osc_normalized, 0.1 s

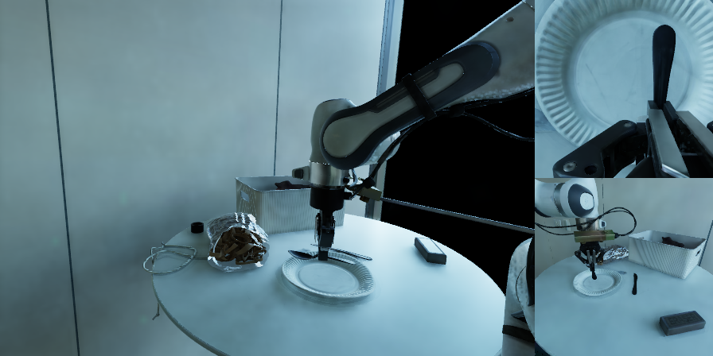R 381 -19 74, 0 0 -100, -69 73 0, 9. Camera 23 467 343, 75 -64 -16, -65 -76 4

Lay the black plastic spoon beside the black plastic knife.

[0.007, -0.017, -0.001, 0.000, 0.002, -0.011, 1.00]
